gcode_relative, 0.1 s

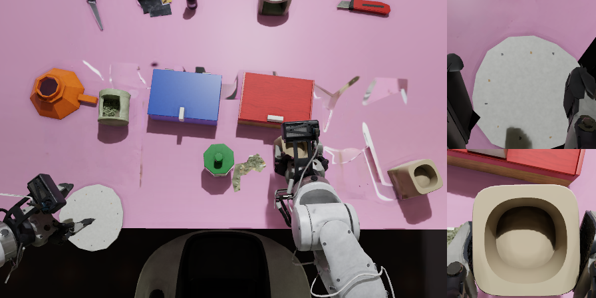R 385 -152 79, 69 7 -72, 10 -99 0, 75. L 245 309 100, 43 -58 -70, -78 -63 4, 69. Camera 229 3 925, 17 0 -98, 2 -100 0

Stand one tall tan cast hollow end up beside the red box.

T1 G91 G1 X-0.3 Y0.5 Z-2.8 A-0.4 B0.3 C0.3 S34.6
T2 G91 G1 X0.0 Y0.0 Z0.0 A0.0 B0.0 C0.0 S70.2
